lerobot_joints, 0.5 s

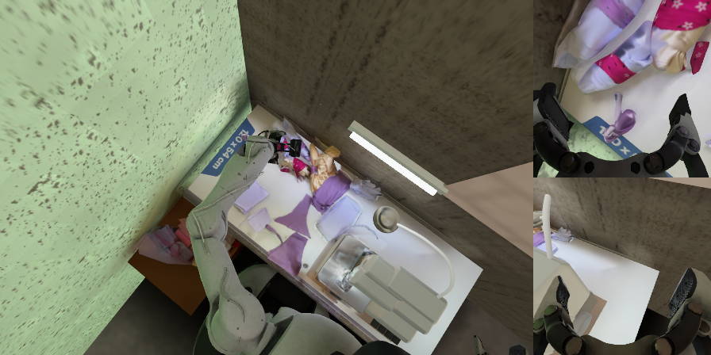R joints -95 -69 148 -118 -13 -48 72, 359 -441 336, 89 38 -25, 40 -92 1, 121. L joints 37 -38 -36 -55 75 -44 -17, 546 465 76, 46 -11 -88, -81 -46 -36, 121. Camera 218 303 1330, 15 10 -98, 57 -82 0
{"right_j1.pos": -94.8, "right_j2.pos": -68.7, "right_j3.pos": 148.1, "right_j4.pos": -118.5, "right_j5.pos": -13.3, "right_j6.pos": -47.9, "right_j7.pos": 71.8, "right_grip.pos": 100, "left_j1.pos": 36.5, "left_j2.pos": -38.3, "left_j3.pos": -36.2, "left_j4.pos": -55.4, "left_j5.pos": 74.5, "left_j6.pos": -43.8, "left_j7.pos": -17.0, "left_grip.pos": 100}

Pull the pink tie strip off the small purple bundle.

{"right_j1.pos": -94.8, "right_j2.pos": -68.7, "right_j3.pos": 148.1, "right_j4.pos": -118.5, "right_j5.pos": -13.3, "right_j6.pos": -47.9, "right_j7.pos": 71.8, "right_grip.pos": 100, "left_j1.pos": 31.6, "left_j2.pos": -35.8, "left_j3.pos": -28.5, "left_j4.pos": -51.7, "left_j5.pos": 76.7, "left_j6.pos": -42.9, "left_j7.pos": -14.2, "left_grip.pos": 100}
